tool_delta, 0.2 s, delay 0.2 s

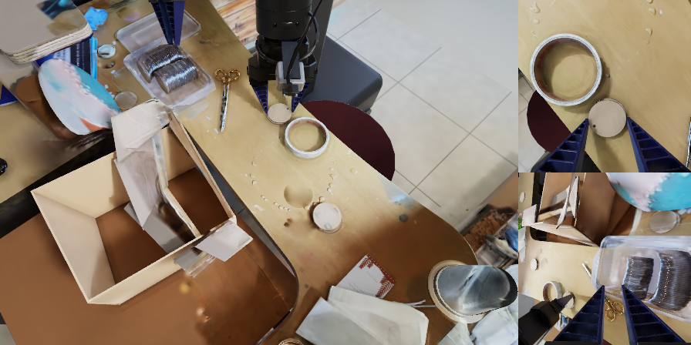R -159 433 496, 2 80 -60, -66 46 59, 23. L 42 532 416, 2 94 -34, -100 0 -6, 51. Camera 549, 0 89 46, 100 0 0

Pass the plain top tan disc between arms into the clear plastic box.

R500500500500500500499 L500501495500500500492
